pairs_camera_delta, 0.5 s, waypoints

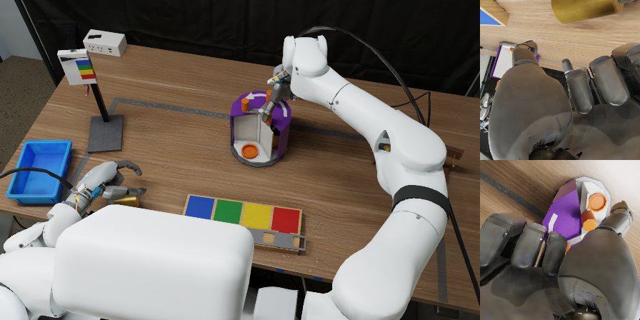R 96 -130 1200, -16 78 61, -33 54 -77, 93, tips -35 -103 244, -33 -216 245, -3 -139 141, 17 -141 135, 35 -148 125. L -271 62 1214, 62 28 74, -31 -77 56, 45, tips -64 138 225, -63 194 226, -30 149 127, -9 151 124, 10 157 116. Camera 1093, 0 -58 -81

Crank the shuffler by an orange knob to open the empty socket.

R: position x=-8 y=-8 z=+5 rotation rx=+0.1 ry=-0.2 rz=+0.4 grip=+2 thumb thumb_x=+0 thumb_y=+0 thumb_z=+0 index index_x=+0 index_y=+0 index_z=+0 | L: position x=-61 y=+24 z=-3 rotation rx=-0.3 ry=+4.2 rz=+6.1 grip=+2 thumb thumb_x=+0 thumb_y=+0 thumb_z=+0 index index_x=+0 index_y=-1 index_z=+0 ring ring_x=+0 ring_y=+0 ring_z=+0
